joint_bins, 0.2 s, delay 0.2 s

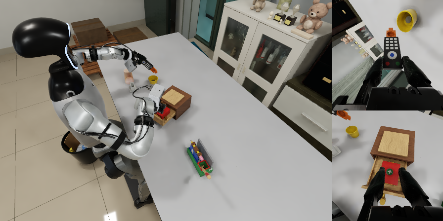R joints -34 -41 35 -24 92 56 -48, 310 -30 113, 64 41 -64, 54 -84 0, 27. L joints -10 74 -17 -2 44 -2 -29, 357 305 145, 82 4 -57, -51 49 -71, 38. Camera 63 -555 719, 31 59 -74, 89 -46 0

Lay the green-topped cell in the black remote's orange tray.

131 130 131 130 119 126 134 91 128 128 128 128 128 128 128 0
